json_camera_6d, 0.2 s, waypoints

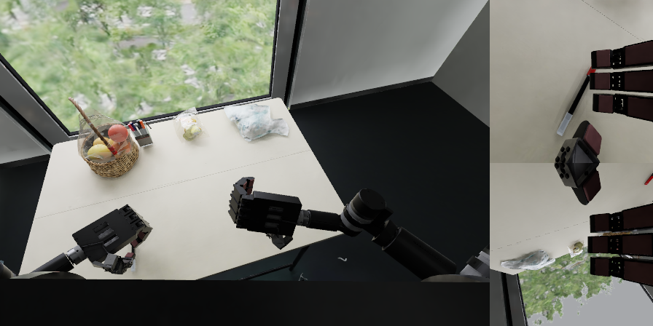R 10 133 757, -69 47 55, -56 -83 0, 33, tips -23 93 160, -34 124 153, -39 144 129, -37 165 104. L -376 290 795, 76 52 40, 9 53 -85, 32, tips -20 -100 155, -28 -130 147, -37 -150 124, -38 -168 98. Base. Camera 863, -1 -59 -81
{"right": {"position": [0.010, 0.133, 0.757], "rotation": [-0.453, 0.309, -0.836, -0.564, -0.826, 0.000], "gripper": 0.033, "thumb": [-0.023, 0.093, 0.160], "index": [-0.034, 0.124, 0.153], "middle": [-0.039, 0.144, 0.129], "ring": [-0.037, 0.165, 0.104]}, "left": {"position": [-0.376, 0.290, 0.795], "rotation": [0.645, -0.677, -0.355, 0.086, 0.526, -0.846], "gripper": 0.032, "thumb": [-0.020, -0.100, 0.155], "index": [-0.028, -0.130, 0.147], "middle": [-0.037, -0.150, 0.124], "ring": [-0.038, -0.168, 0.098]}, "base": [0.000, 0.000, 0.000]}

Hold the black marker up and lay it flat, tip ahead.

{"right": {"position": [0.005, 0.140, 0.760], "rotation": [-0.457, 0.477, -0.750, -0.625, -0.773, -0.111], "gripper": 0.032, "thumb": [-0.022, 0.093, 0.160], "index": [-0.034, 0.124, 0.153], "middle": [-0.039, 0.144, 0.128], "ring": [-0.037, 0.164, 0.104]}, "left": {"position": [-0.377, 0.295, 0.791], "rotation": [0.667, -0.612, -0.425, -0.089, 0.501, -0.861], "gripper": 0.031, "thumb": [-0.020, -0.100, 0.155], "index": [-0.028, -0.130, 0.148], "middle": [-0.037, -0.150, 0.124], "ring": [-0.038, -0.168, 0.097]}, "base": [0.000, 0.000, 0.000]}
